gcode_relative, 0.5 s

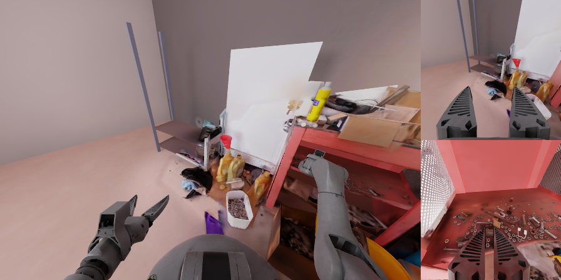R 616 -594 18, 57 -58 -58, -71 -70 0, 21. L 335 260 97, 93 1 -37, 1 -100 2, 119. Base. Camera 37 24 548, 86 1 -50, 2 -100 1

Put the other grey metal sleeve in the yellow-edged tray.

T1 G91 G1 X1.6 Y1.2 Z1.8 A-0.2 B-0.2 C0.2 S10.4
